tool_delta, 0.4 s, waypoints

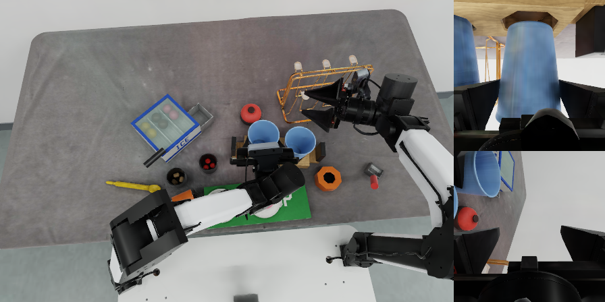R 188 576 334, -94 18 30, -17 -98 8, 82. L 90 693 287, 0 37 93, -100 0 0, 75. Camera 796, -1 94 35, 100 1 0

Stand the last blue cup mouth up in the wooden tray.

R500500500500500500501 L514500505501501498483
